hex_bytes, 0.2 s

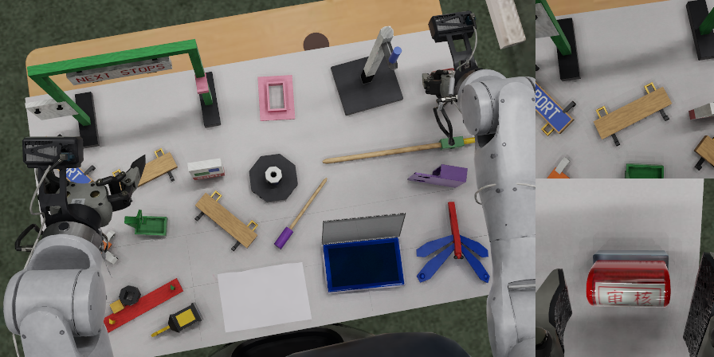R 315 1146 384, -11 87 48, 98 3 17, 64. L -243 928 188, 0 58 82, 100 -3 2, 121. Camera 1186, 0 99 17, 100 0 0

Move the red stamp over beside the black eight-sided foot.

800800800800800800814800800800800800800000
